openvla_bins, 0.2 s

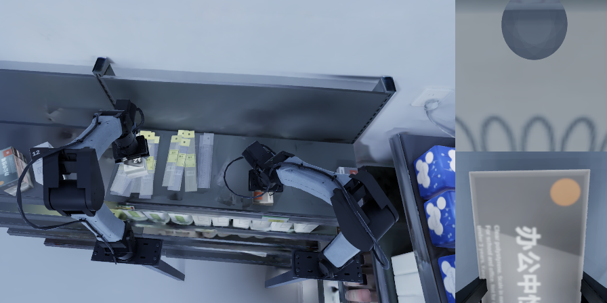R 121 114 956, -2 29 96, 100 5 0, 62. L -318 23 968, -6 44 90, 96 -22 17, 62. Camera 930, 1 -47 -88

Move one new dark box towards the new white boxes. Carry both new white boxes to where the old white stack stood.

128 131 135 129 127 128 105 107 124 130 128 125 123 105
